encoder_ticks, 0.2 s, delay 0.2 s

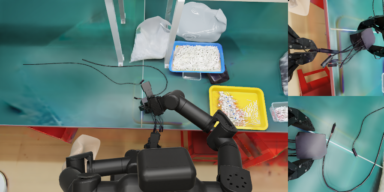R joints -50 -17 65 -79 -98 55 -54, 466 18 29, 31 15 -94, 44 -90 0, 79. L joints 161 150 96 -113 69 8 78, 264 -8 -5, 60 -6 -80, -11 -99 0, 9. Camera 63 59 1277, 34 -1 -94, 2 -100 1
1479,1854,2789,1147,935,2676,1428,79,3884,3751,3135,760,2836,2136,2935,9

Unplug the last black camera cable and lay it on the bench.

1479,1854,2789,1147,935,2677,1428,60,3867,3695,3088,695,2846,2142,2929,0
